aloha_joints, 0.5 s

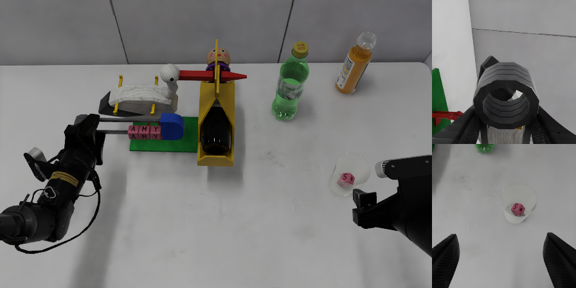R joints 10 50 -43 -4 50 1, 235 -278 255, 64 9 -76, 15 -99 1, 69. L joints -10 100 -26 2 -58 -94, 406 231 162, 96 -20 -22, 22 0 97, 42. Camera -1 -13 879, 46 0 -89, 0 -100 0
[-0.181, 1.744, -0.458, 0.042, -1.011, -1.634, 0.42, 0.182, 0.866, -0.748, -0.069, 0.865, 0.024, 0.70]

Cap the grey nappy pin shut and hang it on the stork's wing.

[-0.169, 1.774, -0.556, 0.075, -0.936, -1.652, 0.30, 0.182, 0.866, -0.748, -0.069, 0.863, 0.024, 0.71]
